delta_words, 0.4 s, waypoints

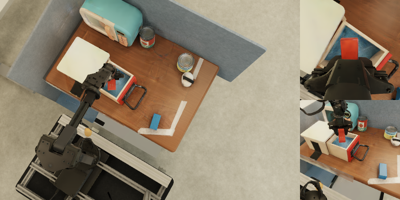R -151 926 257, -6 98 19, 100 5 2, 28. Camera 1044, -1 98 18, 100 1 0

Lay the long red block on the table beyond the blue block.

R right 118 down 2 near 39 tipnear 5 cw 2 tipright 1 close 28
